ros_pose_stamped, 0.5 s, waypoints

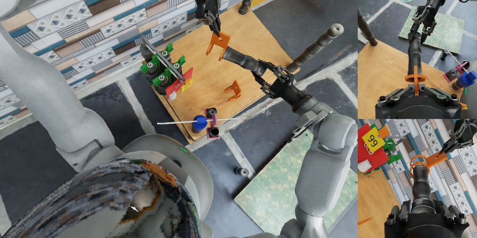R 536 18 651, 20 95 -25, 49 13 87, 47. L 495 174 728, 13 -48 -87, -97 -26 0, 6. Camera 128 8 1257, 16 14 -98, 67 -75 0
right_pose: {position: {x: 0.5356, y: 0.0184, z: 0.6513}, orientation: {x: -0.261, y: -0.746, z: -0.607, w: 0.079}}
right_gripper: {position: 0.0465}
left_pose: {position: {x: 0.4954, y: 0.1737, z: 0.7283}, orientation: {x: 0.766, y: -0.588, z: 0.207, w: 0.156}}
left_gripper: {position: 0.0059}

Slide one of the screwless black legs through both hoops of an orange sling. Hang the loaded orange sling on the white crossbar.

right_pose: {position: {x: 0.5261, y: 0.0537, z: 0.6509}, orientation: {x: -0.260, y: -0.748, z: -0.606, w: 0.079}}
right_gripper: {position: 0.0015}
left_pose: {position: {x: 0.4955, y: 0.1736, z: 0.7286}, orientation: {x: 0.766, y: -0.589, z: 0.207, w: 0.156}}
left_gripper: {position: 0.0000}
